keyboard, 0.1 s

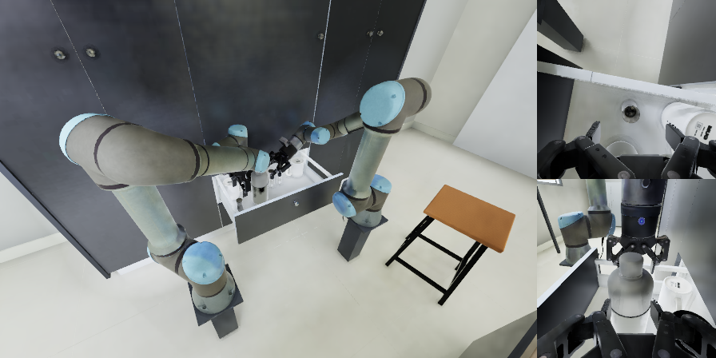R 2 638 846, -68 50 -54, -62 0 78, 57. L -137 692 760, -6 100 -4, -62 0 78, 88. Camera 821, 0 63 78, 100 0 0

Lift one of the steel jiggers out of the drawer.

L> x4
